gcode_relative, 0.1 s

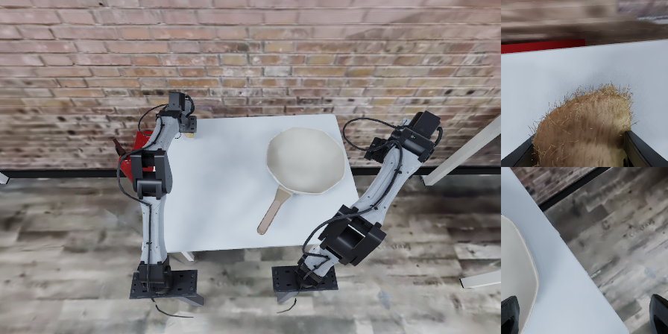R 289 -477 261, 40 -28 -87, -57 -82 0, 87. L 615 190 53, 55 -3 -83, -6 -100 0, 49. Camera -127 -39 950, 51 -3 -86, -4 -100 1

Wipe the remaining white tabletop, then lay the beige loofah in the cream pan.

T1 G91 G1 X0.0 Y0.0 Z0.0 A0.0 B0.0 C0.0 S88.1
T2 G91 G1 X5.0 Y-0.4 Z-0.8 A0.1 B-0.5 C0.0 S34.8
